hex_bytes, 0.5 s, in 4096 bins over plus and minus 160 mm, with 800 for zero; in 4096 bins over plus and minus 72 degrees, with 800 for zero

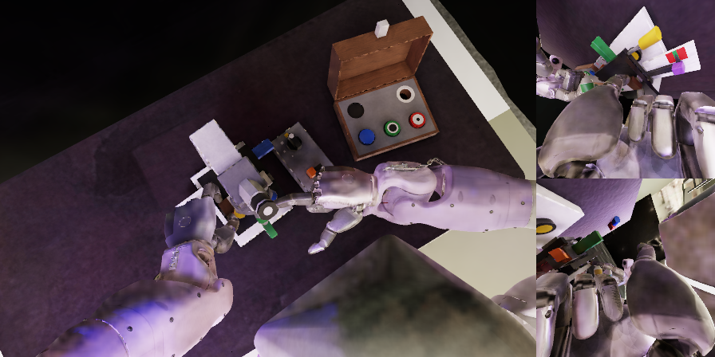R 51 797 71, -68 50 -53, 69 20 -70, 88, tips -68 -43 199, -68 -145 199, -28 -76 100, -9 -79 93, 10 -87 83. L -84 805 107, 27 94 22, -64 0 77, 27, tips -49 78 196, -49 115 197, -23 75 103, -3 77 97, 16 85 87. Camera 952, 0 98 20, 100 0 0

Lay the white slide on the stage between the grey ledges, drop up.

8008008008008008000B38008008008008008008008008008008008008008008007F7807806800800800D75800800800800800800800800800800800800800800800
